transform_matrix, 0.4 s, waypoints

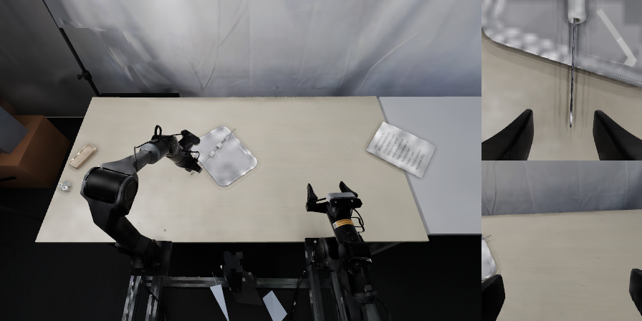R 176 -279 190, 96 10 -25, 10 -99 -4, 98. L 326 187 76, 24 -15 -96, -58 -81 -2, 44. Camera -162 -14 930, 51 1 -86, 1 -100 0
right matrix: 0.249 0.098 0.964 0.176 -0.012 -0.994 0.104 -0.279 0.968 -0.038 -0.246 0.190; gripper: 0.098
left matrix: 0.776 -0.583 0.239 0.326 -0.564 -0.812 -0.151 0.187 0.282 -0.018 -0.959 0.076; gripper: 0.044

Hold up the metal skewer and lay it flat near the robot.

left matrix: 0.777 -0.590 0.218 0.325 -0.569 -0.807 -0.157 0.181 0.269 -0.002 -0.963 0.070; gripper: 0.043
